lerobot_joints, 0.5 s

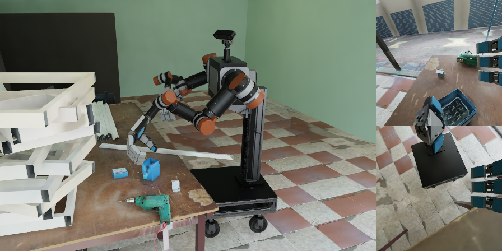R joints 162 -98 29 56 -98 51 -18, 412 -45 137, -35 -36 -87, -68 -54 50, 79, tips -101 -51 144, -124 -147 145, -98 -165 142, -69 -180 139. L joints -134 -85 -100 78 43 -67 -154, 627 639 152, -75 44 -50, 46 88 10, 104, tips -103 48 144, -135 171 142, -105 185 141, -74 197 139. Torso joints 514. Base. Head 35 36. Camera 685 2193 856, -15 -93 -34, -99 16 0
{"right_j1.pos": 162.3, "right_j2.pos": -97.6, "right_j3.pos": 29.0, "right_j4.pos": 56.2, "right_j5.pos": -97.7, "right_j6.pos": 51.1, "right_j7.pos": -17.5, "right_grip.pos": 56, "right_thumb_x.pos": -100.9, "right_thumb_y.pos": -51.3, "right_thumb_z.pos": 143.8, "right_index_x.pos": -123.8, "right_index_y.pos": -146.7, "right_index_z.pos": 144.8, "right_middle_x.pos": -97.6, "right_middle_y.pos": -165.4, "right_middle_z.pos": 142.1, "right_ring_x.pos": -68.6, "right_ring_y.pos": -179.7, "right_ring_z.pos": 139.3, "left_j1.pos": -133.7, "left_j2.pos": -84.9, "left_j3.pos": -100.5, "left_j4.pos": 78.1, "left_j5.pos": 43.1, "left_j6.pos": -66.9, "left_j7.pos": -153.7, "left_grip.pos": 71, "left_thumb_x.pos": -102.8, "left_thumb_y.pos": 47.9, "left_thumb_z.pos": 143.9, "left_index_x.pos": -134.7, "left_index_y.pos": 171.0, "left_index_z.pos": 142.2, "left_middle_x.pos": -104.6, "left_middle_y.pos": 185.3, "left_middle_z.pos": 141.1, "left_ring_x.pos": -73.6, "left_ring_y.pos": 197.4, "left_ring_z.pos": 139.2, "t1.pos": 513.6, "forward.pos": 0.0, "left.pos": 0.0, "turn_left.pos": 0.0, "pan.pos": 35.0, "tilt.pos": 36.0}

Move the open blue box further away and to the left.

{"right_j1.pos": 162.3, "right_j2.pos": -97.6, "right_j3.pos": 28.9, "right_j4.pos": 56.2, "right_j5.pos": -97.7, "right_j6.pos": 51.1, "right_j7.pos": -17.5, "right_grip.pos": 57, "right_thumb_x.pos": -101.0, "right_thumb_y.pos": -51.8, "right_thumb_z.pos": 143.6, "right_index_x.pos": -123.5, "right_index_y.pos": -146.3, "right_index_z.pos": 144.8, "right_middle_x.pos": -97.3, "right_middle_y.pos": -165.0, "right_middle_z.pos": 142.1, "right_ring_x.pos": -68.3, "right_ring_y.pos": -179.2, "right_ring_z.pos": 139.3, "left_j1.pos": -133.7, "left_j2.pos": -84.9, "left_j3.pos": -100.5, "left_j4.pos": 78.1, "left_j5.pos": 43.1, "left_j6.pos": -66.9, "left_j7.pos": -153.7, "left_grip.pos": 72, "left_thumb_x.pos": -102.6, "left_thumb_y.pos": 48.3, "left_thumb_z.pos": 143.8, "left_index_x.pos": -134.7, "left_index_y.pos": 171.0, "left_index_z.pos": 142.2, "left_middle_x.pos": -104.4, "left_middle_y.pos": 185.0, "left_middle_z.pos": 141.1, "left_ring_x.pos": -73.5, "left_ring_y.pos": 197.2, "left_ring_z.pos": 139.2, "t1.pos": 513.6, "forward.pos": 6.1, "left.pos": -24.2, "turn_left.pos": -2.2, "pan.pos": 35.0, "tilt.pos": 36.0}
